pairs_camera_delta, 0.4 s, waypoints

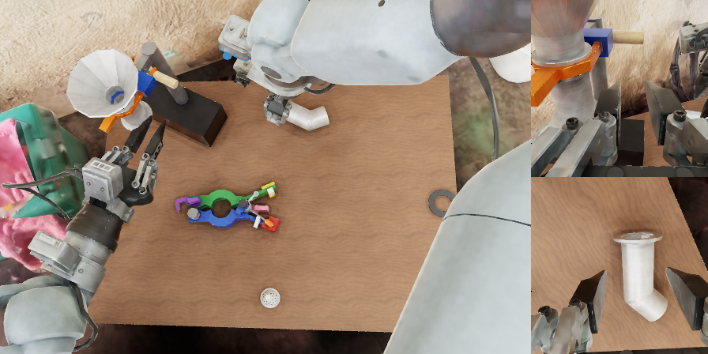R 36 -122 859, 3 13 99, 44 -89 10, 52. L -159 -76 728, 37 -85 37, 93 32 -19, 20. Camera 967, -11 -26 -96

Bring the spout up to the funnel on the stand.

R: position x=+6 y=+2 z=+48 rotation rx=-2.8 ry=+1.1 rz=+0.6 grip=-1 | L: position x=+0 y=+0 z=+0 grip=-1
